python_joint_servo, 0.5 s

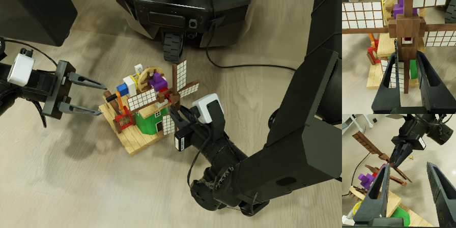R joints 28 89 -45 -38 57 -55, 272 -43 281, -4 100 -8, 92 0 -40, 44. L joints -20 112 -95 54 -46 145, 202 98 193, -63 -75 -18, -75 65 -9, 20. Camera 516 163 642, -56 -14 -82, -25 97 0
right.servo_j([0.486, 1.546, -0.778, -0.667, 1.001, -0.958])
right.gripper.move(0.044)
left.servo_j([-0.341, 1.949, -1.662, 0.944, -0.808, 2.532])
left.gripper.move(0.020)

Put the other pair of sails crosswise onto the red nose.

right.gripper.move(0.045)
left.servo_j([-0.342, 1.953, -1.659, 0.941, -0.802, 2.524])
left.gripper.move(0.000)
